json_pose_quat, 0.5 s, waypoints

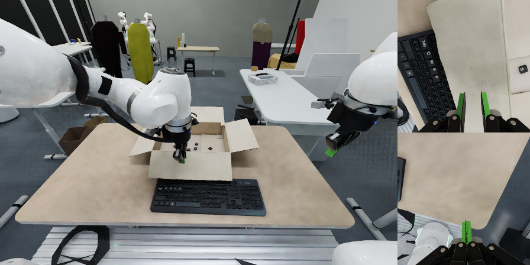R 314 -474 214, 0 0 -100, 34 -94 0, 0. L 371 37 116, 5 0 -100, 99 -16 5, 25. Camera -53 -23 574, 79 -1 -61, 0 -100 2
{"right": {"position": [0.314, -0.474, 0.214], "rotation": [0.000, -0.985, -0.175, -0.001], "gripper": 0.000}, "left": {"position": [0.371, 0.037, 0.116], "rotation": [0.015, 0.761, 0.648, 0.017], "gripper": 0.025}}

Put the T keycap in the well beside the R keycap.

{"right": {"rotation": [0.001, -0.985, -0.175, -0.002]}, "left": {"position": [0.445, 0.031, 0.143], "rotation": [0.009, 0.800, 0.600, 0.009]}}
